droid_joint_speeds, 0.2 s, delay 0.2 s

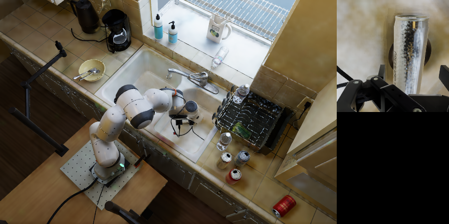R joints -28 25 9 -127 28 163 1, 561 -189 -120, 26 12 -96, 70 66 27, 80. Camera -112 -551 1417, 35 29 -89, 64 -77 0

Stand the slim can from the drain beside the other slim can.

[0.01, 0.25, 0.03, 0.14, 0.01, 0.12, -0.02, 0.09]
